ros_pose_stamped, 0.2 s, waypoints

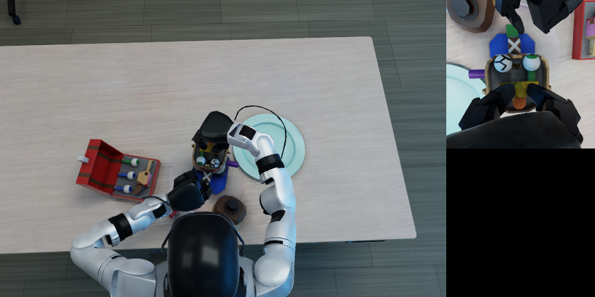R 357 -4 168, -11 14 -98, 22 97 11, 14, tips -8 73 128, -8 93 127, -47 40 57. L 272 43 109, 74 -9 -66, -8 -100 5, 32, tips 4 63 123, 3 103 129, 45 46 56. Camera 28 -32 1064, 34 -1 -94, -1 -100 1
right_pose: {position: {x: 0.3571, y: -0.0036, z: 0.1681}, orientation: {x: -0.106, y: -0.990, z: -0.064, w: 0.065}}
right_gripper: {position: 0.0137}
right_thumb: {thumb_x: -0.0082, thumb_y: 0.0731, thumb_z: 0.1278}
right_index: {index_x: -0.0085, index_y: 0.0926, index_z: 0.1272}
right_middle: {middle_x: -0.0472, middle_y: 0.0404, middle_z: 0.0571}
left_pose: {position: {x: 0.2722, y: 0.0435, z: 0.1090}, orientation: {x: 0.912, y: -0.024, z: 0.408, w: 0.040}}
left_gripper: {position: 0.0316}
left_thumb: {thumb_x: 0.0037, thumb_y: 0.0633, thumb_z: 0.1233}
left_index: {index_x: 0.0033, index_y: 0.1032, index_z: 0.1292}
left_middle: {middle_x: 0.0450, middle_y: 0.0463, middle_z: 0.0564}

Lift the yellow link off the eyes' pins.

right_pose: {position: {x: 0.3571, y: -0.0036, z: 0.1682}, orientation: {x: -0.106, y: -0.990, z: -0.064, w: 0.065}}
right_gripper: {position: 0.0000}
left_pose: {position: {x: 0.2692, y: 0.0276, z: 0.1062}, orientation: {x: 0.903, y: -0.057, z: 0.423, w: 0.043}}
left_gripper: {position: 0.0378}
left_thumb: {thumb_x: 0.0036, thumb_y: 0.0639, thumb_z: 0.1232}
left_index: {index_x: 0.0032, index_y: 0.1029, index_z: 0.1291}
